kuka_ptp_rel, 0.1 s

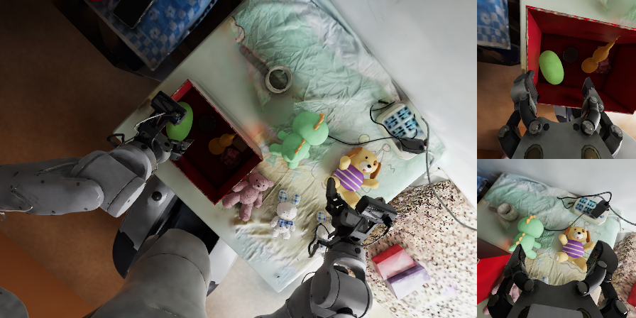R joints -89 -78 93 -126 -76 -3 63, 458 -241 196, 80 13 -58, 15 -99 -1, 121. L joints 69 -37 -54 -132 47 47 -78, 342 206 153, 40 -6 -91, -11 -99 2, 84. Camera 462 99 810, -15 -10 -98, 52 -85 1

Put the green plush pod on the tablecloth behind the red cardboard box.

L: PTP_REL {A1 0.62, A2 -2.18, A3 2.41, A4 2.78, A5 1.55, A6 -0.28, A7 2.43}
L: GRIP(85.0)
